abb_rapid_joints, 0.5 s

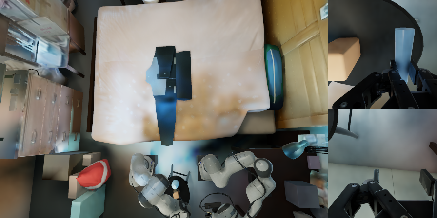R joints 116 -69 67 -162 72 110 -56, -369 -301 183, -21 -2 -98, 11 -99 0, 63. L joints -95 24 -44 -134 35 147 96, -397 -18 56, 1 -3 -100, -99 -15 0, 22. Camera 264 -26 1721, 16 8 -98, 0 -100 -8
T_ROB_R: MoveAbsJ [116.3,-68.9,67.5,-162.5,72.3,110.5,-55.6], vmax, fine, tool0;
T_ROB_R: g_MoveTo 62.8;
T_ROB_L: MoveAbsJ [-94.8,23.7,-43.7,-133.8,35.0,147.3,96.2], vmax, fine, tool0;
T_ROB_L: g_MoveTo 22.3;

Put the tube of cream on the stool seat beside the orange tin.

T_ROB_R: MoveAbsJ [115.8,-70.0,67.9,-162.4,72.8,109.6,-55.8], vmax, fine, tool0;
T_ROB_R: g_MoveTo 63.1;
T_ROB_L: MoveAbsJ [-102.7,32.9,-34.8,-129.8,44.1,151.4,89.4], vmax, fine, tool0;
T_ROB_L: g_MoveTo 0.0;
